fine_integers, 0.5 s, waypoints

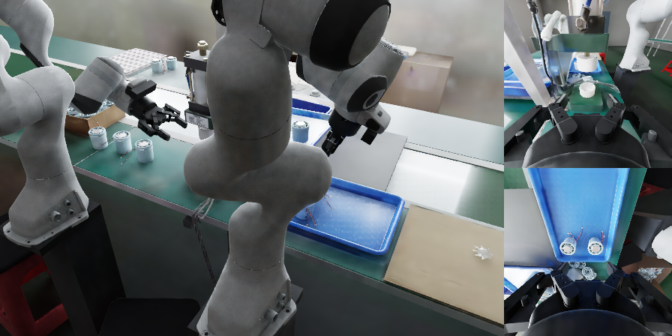R 341 -321 172, 1 34 -94, -100 0 0, 80. L 339 156 126, 0 -93 -37, -100 0 0, 80. Camera -515 -587 744, 72 40 -57, 48 -88 -1
34131,-32127,17190,-20295,20301,3522,7970,33854,15605,12586,14895,-14843,10059,8002

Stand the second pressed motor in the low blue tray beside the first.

done
